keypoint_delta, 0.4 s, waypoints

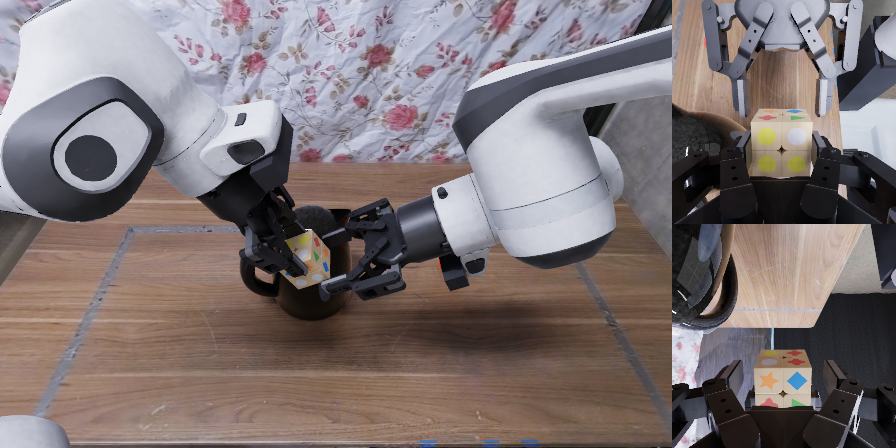R 2 413 330, -87 49 -1, 1 0 -100, 69. L -44 389 329, 50 87 1, 1 1 -100, 46. Camera 688, 1 72 70, 100 -2 0

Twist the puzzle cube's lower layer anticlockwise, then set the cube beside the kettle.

R478513500500501505499501496 L500500500500500540500500460
